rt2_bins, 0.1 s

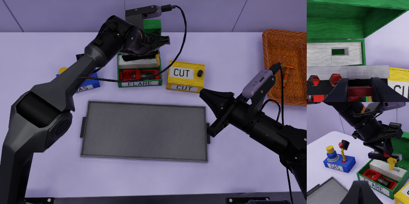R 260 -152 284, 64 72 -27, 70 -69 -18, 0. L 476 -16 148, 36 -24 -90, 1 -96 26, 22. Camera -4 -6 855, 39 -4 -92, -1 -100 4

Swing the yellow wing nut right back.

0 128 128 128 128 128 128 255 130 127 125 136 126 129 255
